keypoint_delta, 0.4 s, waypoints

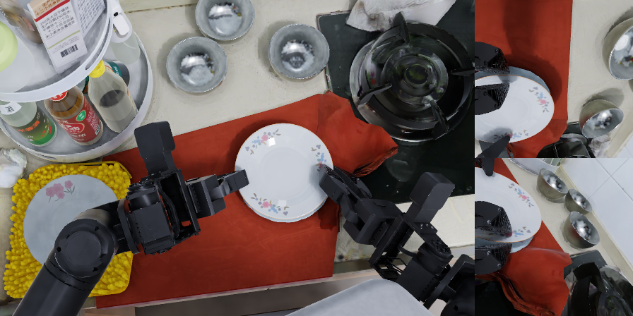R 160 996 256, -40 53 74, 83 55 6, 14. L 1 995 245, 48 76 44, 83 -56 7, 12. Camera 1044, 0 96 27, 100 0 0

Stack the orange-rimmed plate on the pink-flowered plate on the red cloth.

R500506496513508501490493499 L502506501491507497511493500
